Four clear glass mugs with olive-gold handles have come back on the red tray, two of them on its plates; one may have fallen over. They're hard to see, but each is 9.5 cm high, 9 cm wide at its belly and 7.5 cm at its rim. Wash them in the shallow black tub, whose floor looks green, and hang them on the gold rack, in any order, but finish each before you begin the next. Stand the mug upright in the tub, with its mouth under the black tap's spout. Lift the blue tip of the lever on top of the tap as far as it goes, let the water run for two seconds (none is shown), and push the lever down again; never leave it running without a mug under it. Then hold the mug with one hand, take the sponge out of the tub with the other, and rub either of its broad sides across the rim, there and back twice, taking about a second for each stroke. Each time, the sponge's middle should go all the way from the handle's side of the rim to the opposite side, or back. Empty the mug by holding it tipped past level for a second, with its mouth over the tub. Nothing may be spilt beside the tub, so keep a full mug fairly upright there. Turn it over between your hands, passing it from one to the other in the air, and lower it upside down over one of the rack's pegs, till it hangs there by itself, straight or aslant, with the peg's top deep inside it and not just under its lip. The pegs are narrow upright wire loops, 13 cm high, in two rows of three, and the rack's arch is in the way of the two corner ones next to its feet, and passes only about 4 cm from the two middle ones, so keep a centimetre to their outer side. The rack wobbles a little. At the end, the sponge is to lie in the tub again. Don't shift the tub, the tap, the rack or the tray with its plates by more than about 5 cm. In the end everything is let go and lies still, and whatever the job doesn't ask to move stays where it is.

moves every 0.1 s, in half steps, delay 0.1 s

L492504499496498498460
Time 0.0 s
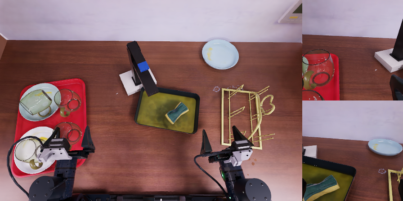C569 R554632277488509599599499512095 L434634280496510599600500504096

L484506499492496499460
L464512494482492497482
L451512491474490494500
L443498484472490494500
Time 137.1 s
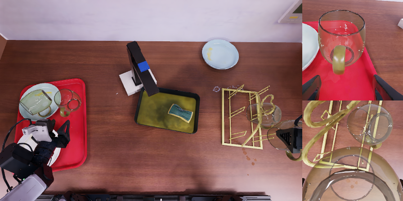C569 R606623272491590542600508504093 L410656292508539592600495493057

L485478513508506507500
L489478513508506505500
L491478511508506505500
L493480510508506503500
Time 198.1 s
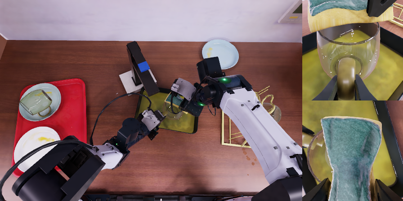C569 R531649305468594516549502587045 L513661297574534558561500421017

R531516520496496494490
R527516518496496494490
R523516515496496494490
R521516513498496494490
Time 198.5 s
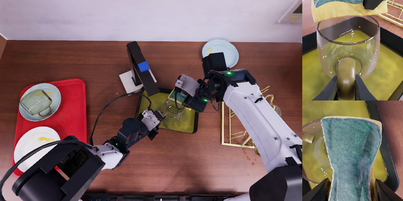C569 R534649309469594515549502587044 L513661297574534558561500421017

R521516513498496494490
R519516511496496494490
R517516509496496496490
R512516507496496496490
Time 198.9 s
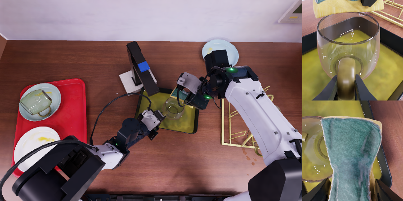C569 R536649311469594515549502587044 L513661297574534558561500421017

R510516503
R508516501
R506516500
R506514500
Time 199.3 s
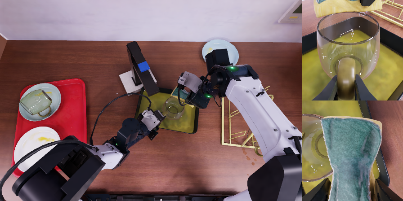C569 R537649312469594515548502587044 L513661297574534558561500421017

R500500500500500500490
R500500500
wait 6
R506488504
R513476509
R521468517
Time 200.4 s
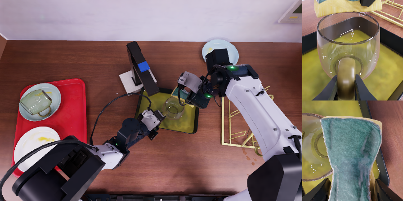C569 R538649312469594514548503587044 L513661297574534558561500421017

R524468525
R513480519 L486496499
R503490512 L472490500
R494496504 L450478497
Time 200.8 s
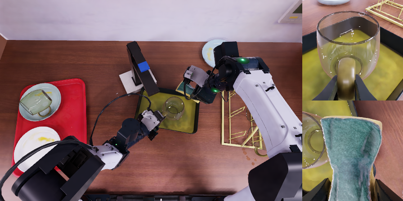C569 R542645315470594516550502586044 L512661296574534557561499421017

R494496502 L432466502
R494494502 L436462506
R490508493500490502490 L440448506510502499490
R485520485500484502490 L444434506512506497490
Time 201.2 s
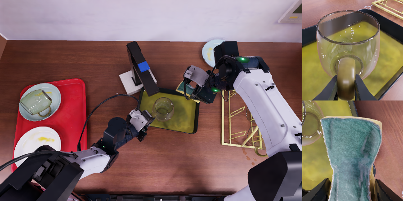C569 R542645315470594515549502587044 L500660295572539557563496423017

R483528479498484502490 L452428505516506495490
R476548465496476502490 L468432508518508495490
R469562456498470502490 L480446503514508497490
R465564450498466502490 L486458501510508497490
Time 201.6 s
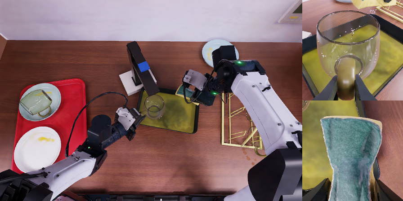C569 R542650313470595513543502590044 L492654295572538558564496423017

R461560448498466502490 L494464504512506497490
R463550458500470504490 L500468506512506497490
R468544462500472504490 L502474506510504499490
R474530470500478504490 L501476508510504499490
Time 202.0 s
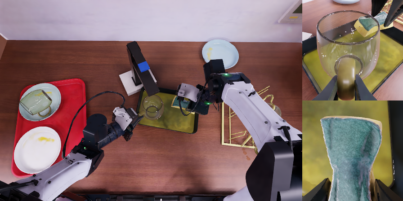C569 R539661306469595507530503595044 L490652295573538557562496422017

R478528475500484504490 L501474510512502497490
R481530481500490504490 L501472510512502497490
R483532481498492504490 L503476508510502497490
R483530481496494504490 L502482506508502499490
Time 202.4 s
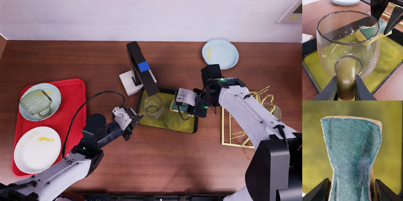C569 R538665305469595507524501597044 L490651295574536557562498421017

R483530481496494504490 L502488506
R483530481496494504490 L501490508
R483530481496494504490 L501490508
R483528483494496504490 L502492506
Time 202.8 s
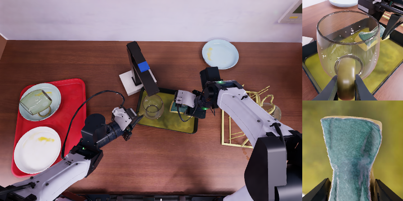C569 R538668305469595507524500597044 L490650295574535557561499421017

R483524481494496504490 L502492506
R483518483496496504490 L502492506
R483514483496496504490 L502494504
R483512483496496504531 L502496502
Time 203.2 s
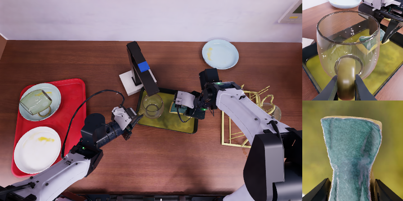C569 R538670305469595507523501597044 L490649296574535557561500421017

R483512483496496504531
R483512483496496504525
R487508487
R494504492
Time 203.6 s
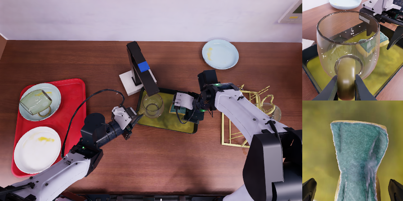C569 R536671303467594505522502598074 L490649296574534557561500421017

R498502496
hold
hold
hold
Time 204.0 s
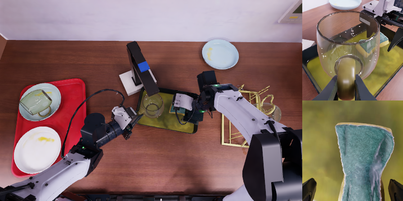C569 R536671303467594505522503598074 L490649296574534557561500421017

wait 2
R502486500 L500502500494498498490
R506472500 L502500500488498497490
R514444495504500500500 L506498500478500493490
R522416497510500499500 L510492497469500490490
R521416509516502499500 L510490497475500490490
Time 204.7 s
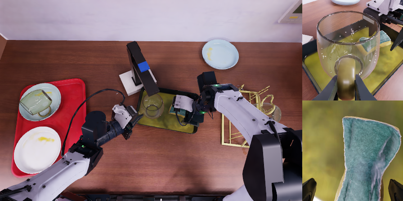C569 R536670299467594500521507598074 L490650296574539555562494422017

R524408506530504500500 L514484493469502488490
R532408492538506500500 L515486491461502486490
R530408468544508499522 L517482487455502483490
R521412459548510499522 L519478489453502481490
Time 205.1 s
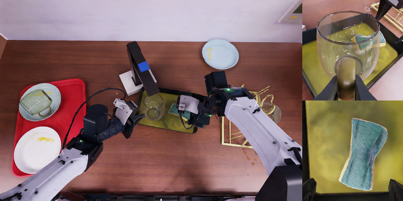C569 R538658297466593513521494598080 L491649295574547548562478425017

R505422452546512497510 L517476487453502479490
R491428450544514497500 L515474487453500479490
R492448466532514498500 L511482489463500482490
R482454469530516498500 L509484487463502484490
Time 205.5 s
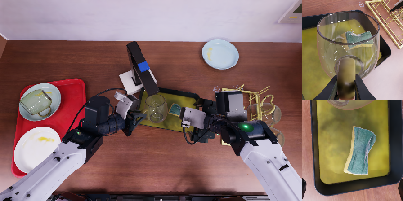C569 R537647289466586537522469592095 L494646294577552537561457433017

R474456468532520498500 L509486487459502485490
R478460469528518500500 L507490490465502484490
R478456475532524500500 L509490489461502482490
R472462476536526500500 L509496483449502483490
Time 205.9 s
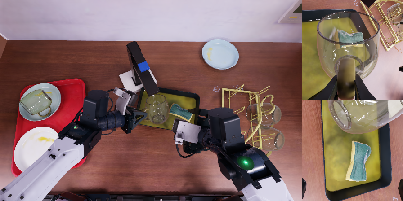C569 R529641282465578552523454586095 L494642293580553530559444441017

R470464472542528499500 L509498483441502484490
R481464479546532499500 L511496485441502482490
R493470486548536499500 L511494487443502480490
R501474492548538499500 L511494485441504480490
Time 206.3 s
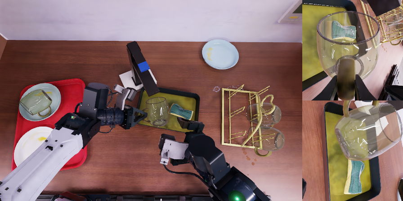C569 R518637275464564568523436573095 L495640292582555517557429458017

R520478503536536500500 L509498485455504483490
R526478506534536500500 L511498487455504481490
R522474505538532502500 L509498487449502479490
R520476503530526500500 L509502489457502483490
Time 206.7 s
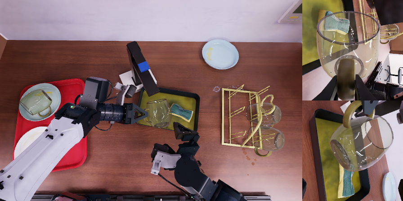C569 R514636273470550581527423558095 L495638291584554506553419474017

R526480506524524498500 L509502489453502481490
R525476508522522503500 L509498489447502479490
R520482505516518503500 L512500493440502478490
R522486507510516499500 L512502493436500476490
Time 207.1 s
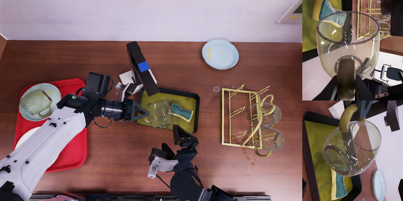C569 R514635273474541588530417547095 L496637291586550497550414492017

R520484507508514501500 L514502495436500474490
R516484507506512502500 L514502497436500474490
R514486507506510504500 L516504501438500474490
R512486505504508504500 L514506503440498474490
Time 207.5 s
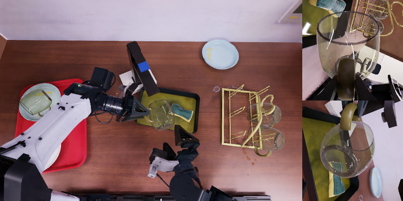C569 R516634273477539589530416544095 L497638291589544485546412515017

R508490503502506504500 L512502501454498477490
R504494502 L508500499461498478490
R502496502 L506498498465498480490
L506500498469498482490
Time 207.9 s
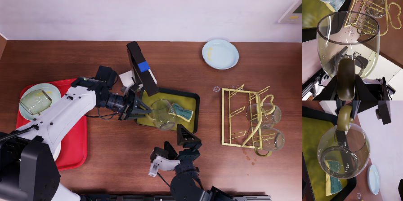C569 R517633273480537591532415542095 L499638292591537479542414529017

L504504496475498484490
L502504496477498485490
L502504496477498485490
R498496500 L502504496477498487490
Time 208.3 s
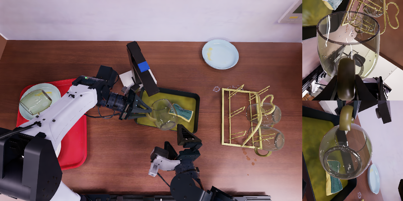C569 R517633273480537591533415542095 L499638293591534478540414532017

R498496500 L502502496483498487490
R498496500 L502496496489498489490
R498496500 L502492496494500492490
R498496500 L502498494494500496490
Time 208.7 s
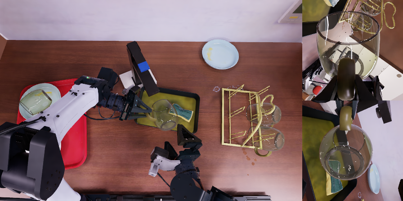C569 R517633273480537591533415542095 L499638293593529477536415538017

R498496500 L500504496
R498496500 L500504498
R498496500 L500506496
L500506498
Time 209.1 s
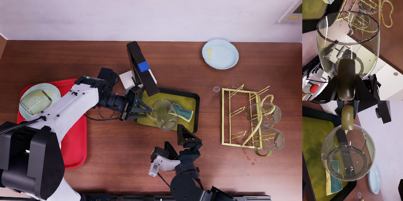C569 R517633273480537591533415542095 L499638292593527476535415540017

L500506496
L500506496
L500506496
L500504496
hold
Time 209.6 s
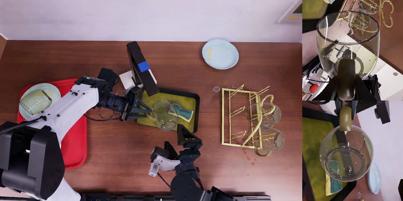C569 R517633273480537591533416542095 L499638292593527476535415540017

hold
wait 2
R497508510502498500500
R493514520
R490534535502496496500
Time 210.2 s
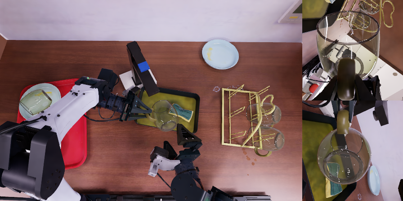C569 R516632274478535591536416541095 L499638292593527476535415541017

R491556541501496488500
R493568545497494484500
R497570540493494480500
R502554526493494482500
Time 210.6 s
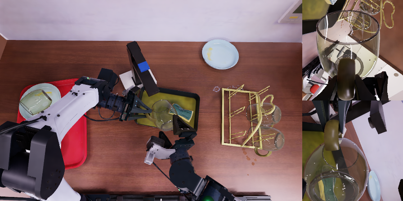C569 R513634283477531592538416538095 L499639293593528477536415539017

R504542524495496486500 L504494496
R506534526497498488500 L508488494496502492490
R508532528497502490500 L509484491495502490490
R508526526499502490500 L513482487493504488490
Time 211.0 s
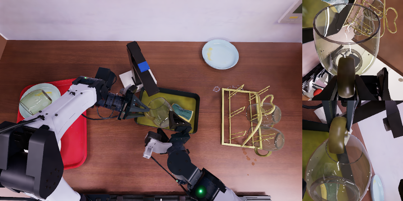C569 R511639286475534591535416542095 L497641294592532479538416538017

R508516524501502492500 L511484489495502490490
R503510522502502494500 L506492498
R501508520
R499508520 L496502504
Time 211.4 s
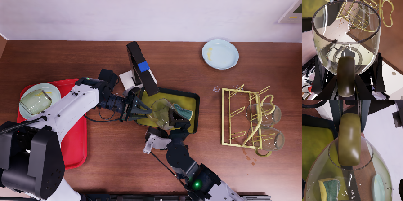C569 R512642289477536591533416542096 L499638292594526476534415541017

R501508520 L496502504
R501506516 L496502504
R503504510 L496502502
R504502508 L496502502
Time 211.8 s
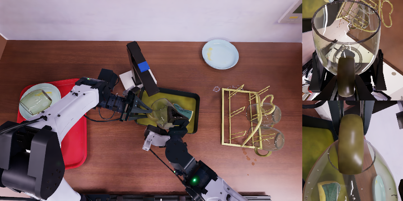C569 R511643291477536590533416542096 L499638292594526476534415541017

R504502506 L496502502
R504500506502502496460
R504500506502502496460
R504498508502502498460
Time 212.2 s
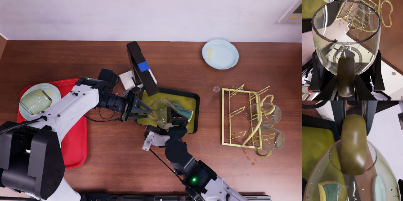C569 R511643291476536590533416542092 L499638292594526477533415541017

R504498506502502498460
R506498506502502498460
R506498504
R506498504
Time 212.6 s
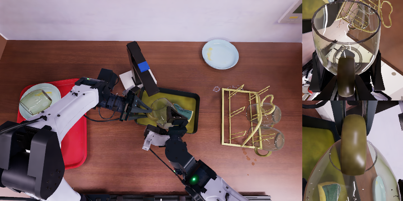C569 R511643292476536590533416542092 L499638292594526477533415541017

R506498504
R506498504
R506498504
R506498502
R506498502
R506498502
R504500502
R504500502
R506500502
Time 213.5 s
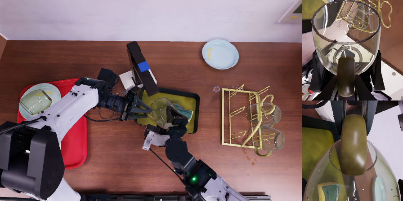C569 R511643292476536590532415542092 L499638292594526477533415541017

R504500502
R504500502
R504500502
R504500502 L500504500500500502540
R504500502 L500504500500500502540
L500502500500500500538
R481498491498492506490 L500500500500500498511
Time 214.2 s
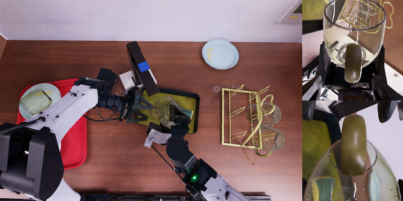C569 R514643293482535592531413539092 L499638292593528477535415540058

R475500490499490508490 L500500500498500498505
R477500491499490508490
R479500491499490508490
R484500493498492506490
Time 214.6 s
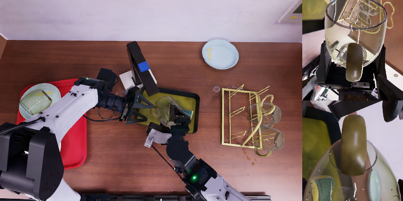C569 R514643293482535592531413540092 L499639292593528477535415540065

R488500495498494506490
R494498496
hold
hold
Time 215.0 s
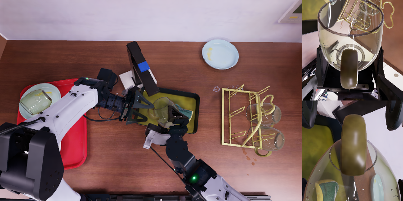C569 R512643293478536591532415542092 L499639292593528477535415540065

L496498502
L488496505
L473492512
L457490525508500497500
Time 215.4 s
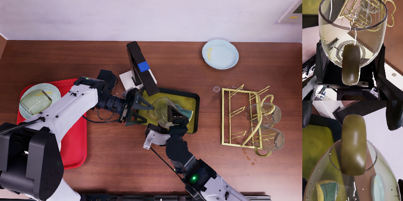C569 R512643292478536591532415542092 L498637290593527475536417543065

R512500505496504498490 L440504536518500499500
R523504509492506497490 L432518540526504502500
R545506519484512495490 L426538541539506510500
R560500532480518495490 L424554539547510517500
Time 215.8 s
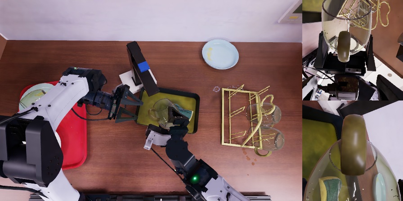C569 R514646292479541589529416546092 L489635294594527477535417544065

R550488533486516501490 L442552526537510518500
R550480535484516501490 L437554520533512522500
R560484534476516500490 L429558521534512524500
R554484531480514499490 L435552520527508522500
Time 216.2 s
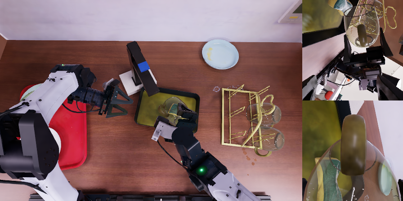C569 R524648295490554584530422554092 L479640298591537481541412526065

R554476533482514499490 L427550519530508524530
R558474530476516498490 L421548517534510526530
R552476529480514497490 L431542514528510524514
R552472531480514497490 L425534513530510526500
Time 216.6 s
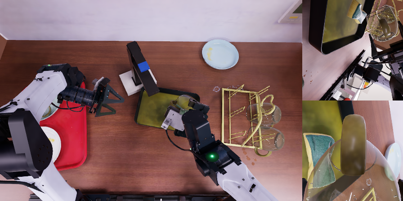C569 R534646299500566575534429562092 L468645301587547486549414512095

R558482526472514496490 L417528513534510528500
R554490523474512496490 L425522513532510524500
R554484523476512494490 L419512511534510526500
R555482517470510494490 L414502507536512528500
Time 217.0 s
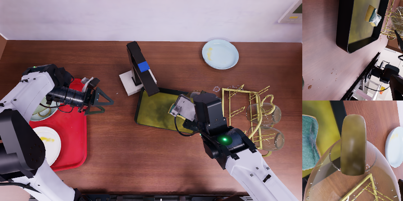C569 R543642302507575565539438568092 L457649302582557490557418500095

R553484517472510494490 L416496507534510528500
R553480517474510494490 L412486508536510530500
R555480513470508494490 L410480504536512530500
R555484511472508494490 L410480504534512530500
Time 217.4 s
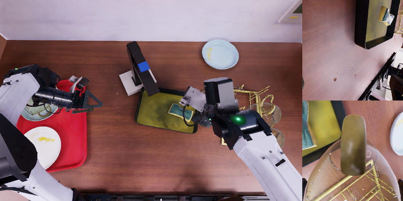C569 R551638303514585551543448574092 L445649302576565497564425487095

R555482511472508494490 L406478500534512530500
R554484503470508494490 L406476498532514530500
R554486503468508494490 L406474496532514530500
R554488501470506494490 L404474498532514532500
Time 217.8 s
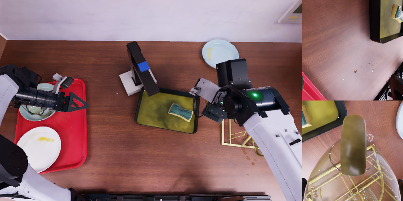C569 R559633304519591536547459578092 L432647302569573505571434475095

R550490499470506494490 L402472498530514532500
R550492495470506494490 L402472498530516532500
R542496497476504496490 L400474500530516532500
R536500498480502495490 L398480500528518532500
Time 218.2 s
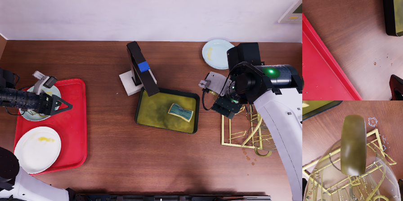C569 R566629304522595522551469580092 L417643302560579513577448463095

R530504494482500495490 L402482500526518530500
R524508492486500497490 L400494504524518531500
R520512493488500497490 L400508506522520529500
R516512493488498497490 L404518508520520525500
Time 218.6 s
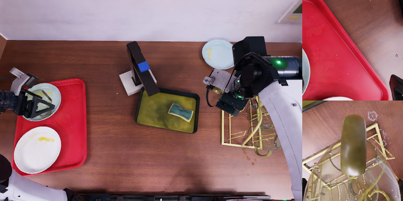C569 R569628304523596519552472580092 L403638303550584523580466450095

R514512493488498497490 L407532512517520523500
R514512493488498497490 L405536518519522523500
R514514493488498497490 L411536520519520521500
R512512495492498497490 L421538519517518519500
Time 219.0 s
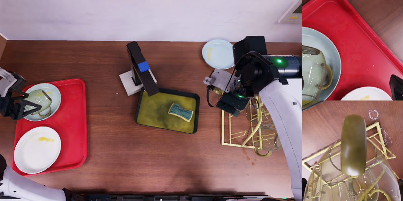C569 R569628303523596517552473581092 L389641306544585529578480440095

R510506497 L433536518515516517500
R506500498 L445532518511514513500
R504500498 L453530513509512511500
L459528511507508510500
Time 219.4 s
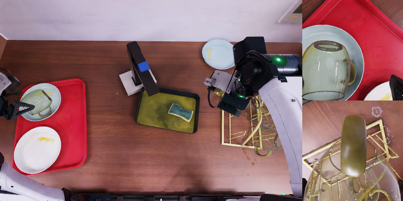C569 R570629303524596514551475582092 L381644309541585533574491433095

L464526508506506508500
L467524510504504506500
L469524510504502504500
L471524510504502504500
